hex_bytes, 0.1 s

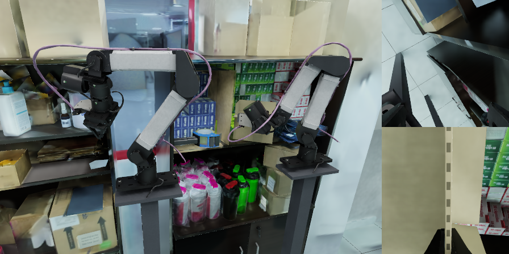R 316 321 1061, 16 11 98, 3 -99 11, 3. L -290 269 750, -16 92 37, 20 -33 92, 61. Camera 460, 0 33 95, 100 -1 0

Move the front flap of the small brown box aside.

8008008007F07FD80DFFB80080080080080080053C
